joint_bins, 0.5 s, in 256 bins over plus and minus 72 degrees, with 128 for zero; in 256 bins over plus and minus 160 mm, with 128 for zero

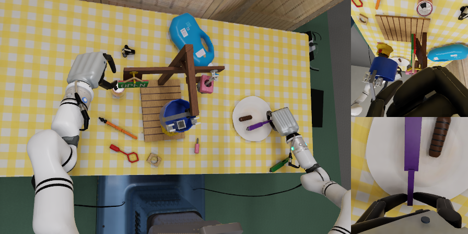R joints 35 -72 -6 -65 -79 47 -2, 434 -428 54, 4 -6 -100, 93 37 2, 7, tips -7 84 130, -5 116 136, -14 89 85, -32 88 81, -51 93 79. L joints -86 -42 22 -83 89 20 -87, 532 249 309, -3 -72 -69, 99 8 -12, 22, tips 13 73 133, 16 119 139, 20 86 84, 37 87 77, 56 94 73. Camera 347 258 1032, 10 -25 -96, -1 -97 25

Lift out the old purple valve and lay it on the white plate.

127 120 127 140 125 127 135 0 128 128 128 128 128 128 128 128 128 128 128 128 128 128 128 128 128 128 128 128 128 128 68 128 128 128 128 128 128 128 128 128 128 128 128 128 128 128
